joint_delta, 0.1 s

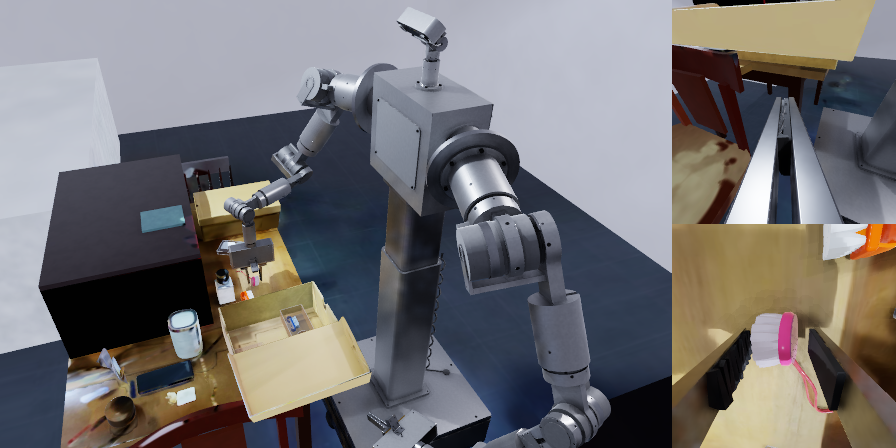R joints 109 -58 -109 -72 29 86 -64, 439 -420 31, 0 0 -100, 100 -4 0, 42. L joints 105 56 -41 -56 -4 -49 -5, 283 339 68, 36 -90 -24, -93 -37 0, 0. Torso joints 238. Base. Camera 698 1115 1333, -30 -77 -56, -93 37 0

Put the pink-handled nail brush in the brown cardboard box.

R499496497516498485494495 B500500500
